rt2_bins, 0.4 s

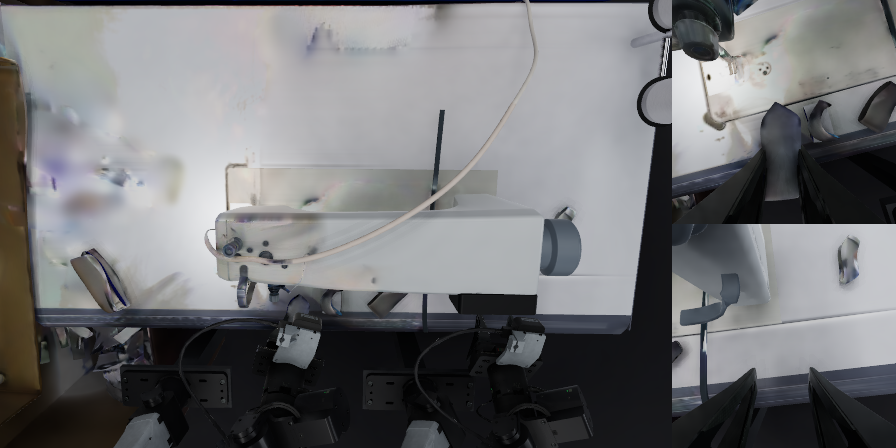R 155 -351 55, 57 -3 -82, -10 -99 -4, 52. L 165 -7 96, 49 -6 -87, -25 -97 -7, 30. Camera 480 -88 857, -19 2 -98, 0 -100 -2

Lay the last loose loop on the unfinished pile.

0 150 89 125 128 124 119 121 132 89 122 131 137 97 183
